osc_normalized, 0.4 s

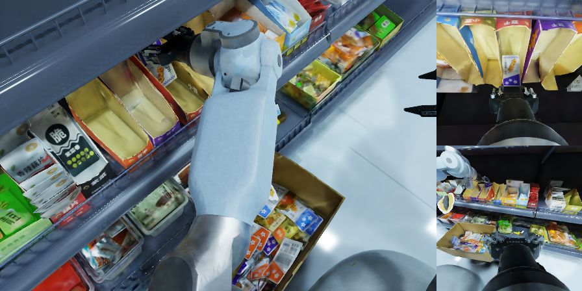R 297 -340 612, 79 19 -59, 24 -97 0, 103. L 746 -4 670, 91 4 -41, -4 100 0, 57. Camera 228 291 1179, 38 -37 -85, -69 -72 0

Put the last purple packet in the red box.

[0.000, 0.000, 0.000, 0.000, 0.000, 0.000, -1.00, 0.005, -0.001, -0.049, -0.005, 0.001, 0.000, 0.00]
